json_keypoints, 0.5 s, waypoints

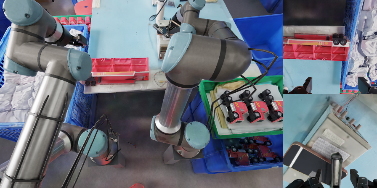R 675 -197 205, 41 28 -87, -57 82 0, 59. L 368 287 414, 48 -1 -88, 1 100 0, 87. Camera -163 25 930, 47 -3 -88, -7 -100 -1
{"right": {"points": [625.9, -231.6, 308.7, 697.8, -230.0, 204.9, 653.0, -164.8, 205.0]}, "left": {"points": [311.2, 287.9, 519.6, 369.2, 340.4, 414.0, 367.7, 233.3, 414.2]}}

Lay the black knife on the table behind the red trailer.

{"right": {"points": [632.5, -225.6, 285.1, 704.4, -224.4, 181.1, 659.4, -158.7, 181.3]}}
